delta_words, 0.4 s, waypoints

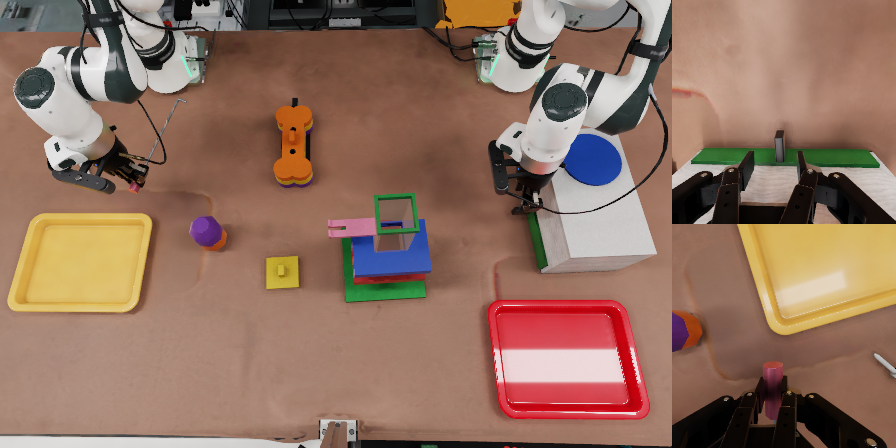R -512 893 456, -1 100 0, -97 -1 26, 22. L 437 932 418, 18 98 -5, 0 5 100, 50. Camera 1039, -2 93 35, 100 2 0

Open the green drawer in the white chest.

R right 63 up 102 near 133 tipaway 0 close 22 L right 14 down 36 near 3 tipaway 3 ccw 1 close 1
